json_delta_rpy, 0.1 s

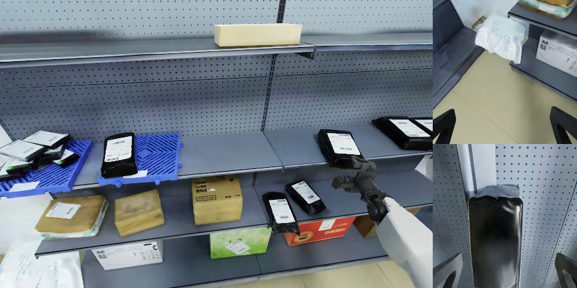R 261 -806 44, 71 -70 -4, 3 -2 100, 89. L 596 282 -132, 78 8 -62, -1 -99 -14, 90. Base. Head -44 37. Camera 176 7 618, 58 -55 -60, -69 -72 0

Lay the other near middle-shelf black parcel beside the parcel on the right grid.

{"right": {"position": {"x": 5.1, "y": -9.9, "z": -2.2}, "rotation": {"roll": -0.4, "pitch": -0.5, "yaw": 0.1}, "grip": 1.00}}
